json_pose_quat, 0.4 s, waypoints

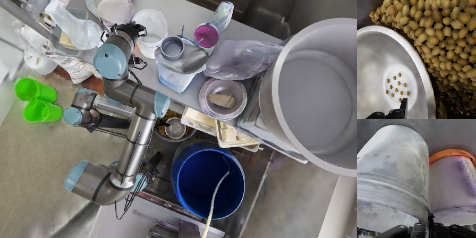R 591 153 641, 57 57 -59, -70 71 0, 7. L 397 -114 -531, 37 -47 -81, -11 84 -53, 50. Camera 413 -270 1187, 6 6 -100, 70 -72 0
{"right": {"position": [0.591, 0.153, 0.641], "rotation": [0.420, -0.340, 0.824, 0.173], "gripper": 0.007}, "left": {"position": [0.397, -0.114, -0.531], "rotation": [0.164, -0.105, 0.945, -0.264], "gripper": 0.050}}

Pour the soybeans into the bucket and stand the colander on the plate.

{"right": {"position": [0.591, 0.153, 0.640], "rotation": [0.420, -0.339, 0.823, 0.174], "gripper": 0.000}, "left": {"position": [0.398, -0.114, -0.534], "rotation": [0.164, -0.106, 0.945, -0.264], "gripper": 0.002}}
